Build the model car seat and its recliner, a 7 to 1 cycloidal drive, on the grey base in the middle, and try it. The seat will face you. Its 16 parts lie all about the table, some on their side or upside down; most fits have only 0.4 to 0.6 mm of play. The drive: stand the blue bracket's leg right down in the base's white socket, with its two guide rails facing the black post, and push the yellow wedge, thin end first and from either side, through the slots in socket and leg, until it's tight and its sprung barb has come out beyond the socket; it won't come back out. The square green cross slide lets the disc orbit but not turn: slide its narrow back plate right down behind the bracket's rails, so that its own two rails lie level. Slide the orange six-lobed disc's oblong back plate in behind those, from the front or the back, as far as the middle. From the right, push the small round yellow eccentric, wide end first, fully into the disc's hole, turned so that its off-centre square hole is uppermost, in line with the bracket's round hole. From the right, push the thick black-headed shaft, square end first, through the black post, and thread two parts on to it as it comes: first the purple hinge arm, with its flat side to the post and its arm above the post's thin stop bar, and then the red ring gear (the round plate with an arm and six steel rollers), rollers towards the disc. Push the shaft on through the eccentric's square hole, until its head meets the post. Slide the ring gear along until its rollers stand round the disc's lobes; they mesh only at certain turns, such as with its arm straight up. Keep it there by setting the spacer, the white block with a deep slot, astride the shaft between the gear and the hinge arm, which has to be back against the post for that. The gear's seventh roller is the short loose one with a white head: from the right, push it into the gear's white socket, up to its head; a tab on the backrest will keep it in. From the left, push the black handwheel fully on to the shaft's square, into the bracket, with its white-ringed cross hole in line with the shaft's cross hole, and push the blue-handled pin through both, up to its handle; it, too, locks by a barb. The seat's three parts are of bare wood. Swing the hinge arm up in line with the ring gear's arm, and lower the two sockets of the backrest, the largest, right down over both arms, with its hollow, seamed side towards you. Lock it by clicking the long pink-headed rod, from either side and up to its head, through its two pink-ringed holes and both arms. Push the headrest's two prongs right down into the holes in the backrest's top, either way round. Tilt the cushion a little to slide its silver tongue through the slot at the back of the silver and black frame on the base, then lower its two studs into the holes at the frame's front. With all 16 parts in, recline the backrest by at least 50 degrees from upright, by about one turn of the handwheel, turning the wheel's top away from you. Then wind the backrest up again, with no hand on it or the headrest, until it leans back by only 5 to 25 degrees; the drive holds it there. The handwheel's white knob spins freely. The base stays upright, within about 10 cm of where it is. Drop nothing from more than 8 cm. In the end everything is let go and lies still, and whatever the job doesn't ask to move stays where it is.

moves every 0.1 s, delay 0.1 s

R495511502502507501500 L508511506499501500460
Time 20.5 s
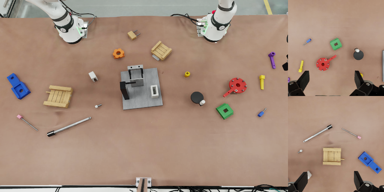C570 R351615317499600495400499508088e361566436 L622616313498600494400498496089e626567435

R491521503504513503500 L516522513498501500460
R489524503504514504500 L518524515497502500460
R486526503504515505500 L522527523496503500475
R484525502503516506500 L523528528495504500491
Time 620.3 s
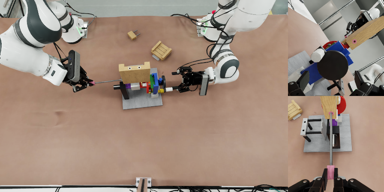C570 R435671330546588509511505401016e371568431 L532691342401501489493417555089e606586405

R493497498
R492498498
R492498499
R492498500
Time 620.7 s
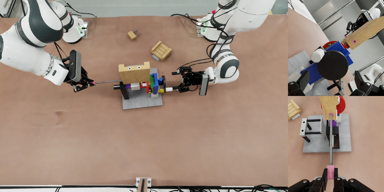C570 R435671330545589509511504401016e371568431 L532691342401501489493417555089e606586405

R493498501
R494498502
R495498502
R497498503
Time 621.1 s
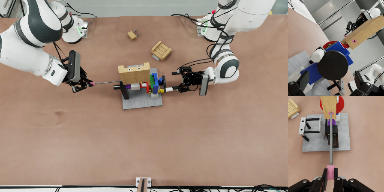C570 R434671329545589508510503401016e371568431 L532691342401501489493417555089e606586405

R498499504
R499500504
R500500503
R500501502
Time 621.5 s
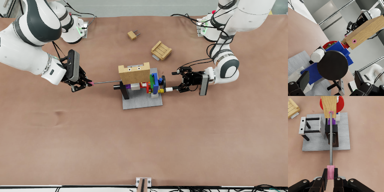C570 R433670329545589507510503401016e371568432 L532691342401501489493417555089e606586405

hold
hold
hold
hold
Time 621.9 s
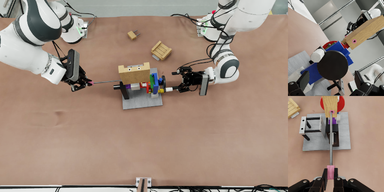C570 R433670330544589507509503400016e371568432 L532691342401501489493417555089e606586405

hold
R501500499
R501500498
R501500498
R501499497
R501500497
R501500497
R501500497
R501500497
R501500497
R501500497
R501500498
R502500498
R502500498
R502500498
R502500498
R502501499
R501501499
R501501499
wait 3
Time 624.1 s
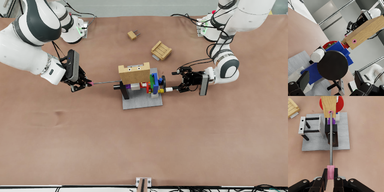C570 R433670329545589507509503400016e371568432 L532691342401501489493417555089e606586405

hold
hold
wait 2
R500500503
R500500503
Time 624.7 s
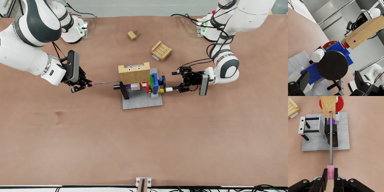C570 R433671329545589507510503401016e371568431 L532691342401501489493417555089e606586405

R500500503
R500500503
R500500502
R500500502
R501500502
R501500502
R501500502
R502500502
R502500502
R502500502
R503500502
R503500502
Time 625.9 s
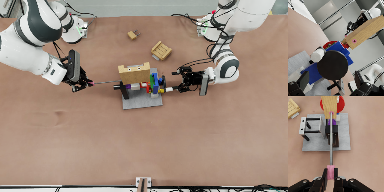C570 R434671329545589508510503401016e371568431 L532691342401501489493417555089e606586405

R503500501
R502500501
hold
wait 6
R503500501
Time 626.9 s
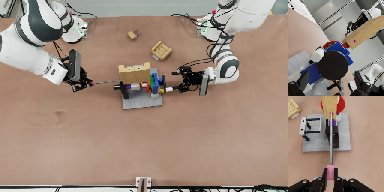C570 R435671329545589508510503401016e371568431 L532691342401501489493417555089e606586405

R504500501
R505500501501500499490
R505501500
R504501500
